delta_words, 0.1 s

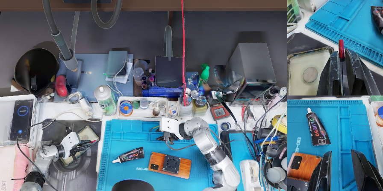R 35 937 304, -78 62 4, 6 0 100, 24. L -234 989 289, 78 48 39, 46 -3 -89, 6. Camera 1043, -2 89 45, 100 2 0

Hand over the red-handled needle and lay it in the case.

R right 0 tipaway 0 open 1 L left 53 down 14 near 4 ccw 11 tipleft 1 close 6
